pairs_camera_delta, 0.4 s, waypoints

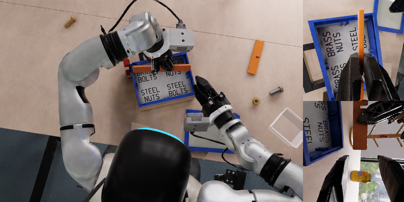R 115 -41 792, -49 -76 43, -2 -48 -88, 37. L 46 -87 812, 40 43 81, 3 88 -47, 5. Camera 920, 0 -18 -98

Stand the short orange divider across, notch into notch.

R: position x=+42 y=-11 z=+22 rotation rx=-6.4 ry=+15.4 rz=-8.3 grip=+1 | L: position x=-54 y=+8 z=-10 rotation rx=+4.6 ry=+10.1 rz=+0.2 grip=-5
